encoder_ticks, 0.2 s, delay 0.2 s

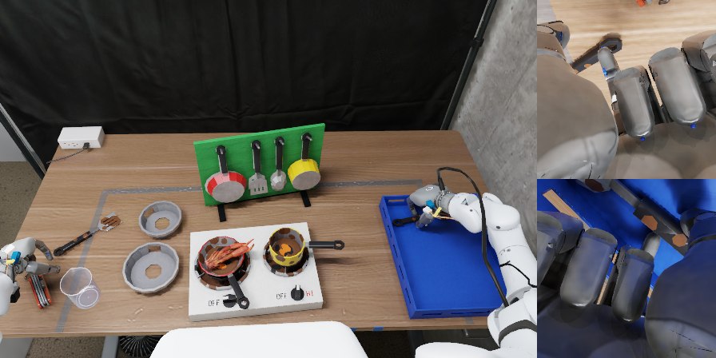R joints -25 -56 -29 -56 -51 31 16, 611 -475 15, 2 -19 -98, -100 2 -3, 25, tips -62 -146 232, -58 -178 232, -30 -144 134, -9 -147 130, 10 -154 122. L joints 85 54 -21 -97 25 8 -20, 471 551 60, 14 -16 -98, 75 66 0, 32, tips -62 147 224, -61 188 225, -30 153 127, -9 155 123, 10 161 115. Camera -88 3 1013, 66 -3 -75, -4 -100 0
1764,1415,1716,1406,1466,2404,2227,25,-62,-146,232,-58,-178,232,-30,-144,134,-9,-147,130,10,-154,122,3010,2658,1805,940,2330,2138,1826,32,-62,147,224,-61,188,225,-30,153,127,-9,155,123,10,161,115

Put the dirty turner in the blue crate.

1764,1415,1716,1406,1466,2404,2227,27,-61,-146,231,-58,-178,232,-30,-144,134,-9,-147,130,10,-154,122,2870,2676,1918,1034,2335,2128,1830,34,-62,148,224,-60,188,225,-30,153,127,-9,155,124,10,161,115
